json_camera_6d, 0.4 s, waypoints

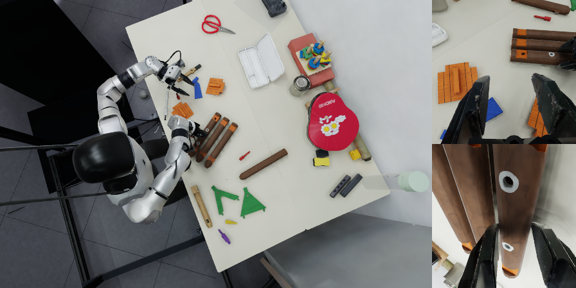R -56 -45 1042, 54 21 81, -72 -38 58, 30. L -109 -224 977, 82 49 28, -46 87 -17, 42. Camera 1040, 0 -19 -98
{"right": {"position": [-0.056, -0.045, 1.042], "rotation": [-0.430, 0.901, 0.059, -0.720, -0.382, 0.579], "gripper": 0.030}, "left": {"position": [-0.109, -0.224, 0.977], "rotation": [0.329, -0.008, -0.944, -0.464, 0.870, -0.169], "gripper": 0.042}}

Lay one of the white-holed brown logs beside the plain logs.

{"right": {"position": [-0.056, -0.045, 1.042], "rotation": [-0.429, 0.902, 0.052, -0.721, -0.377, 0.582], "gripper": 0.044}, "left": {"position": [-0.109, -0.224, 0.977], "rotation": [0.329, -0.009, -0.944, -0.463, 0.870, -0.170], "gripper": 0.043}}
